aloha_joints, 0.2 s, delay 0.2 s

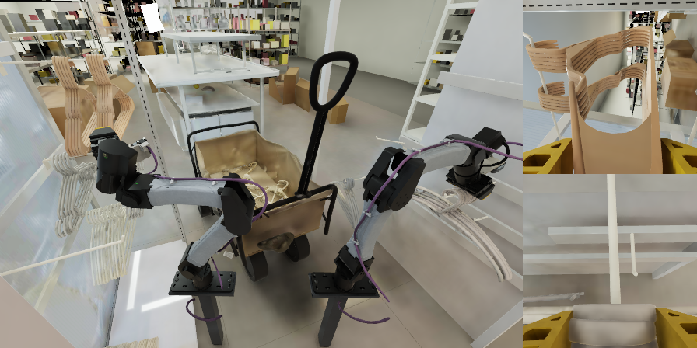R joints -67 96 97 -49 2 2, 173 -645 599, 24 -62 -75, -94 -35 0, 46. L joints 86 52 51 26 58 66, 158 468 783, 88 42 23, 22 7 -97, 49. Camera -434 25 1053, 84 2 -55, 2 -100 -1
[1.501, 0.901, 0.882, 0.461, 1.009, 1.157, 0.52, -1.168, 1.668, 1.688, -0.859, 0.029, 0.034, 0.49]

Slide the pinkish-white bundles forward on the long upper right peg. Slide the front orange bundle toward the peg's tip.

[1.469, 0.858, 0.859, 0.468, 0.928, 1.170, 0.33, -1.152, 1.545, 1.585, -0.845, 0.061, 0.048, 0.44]
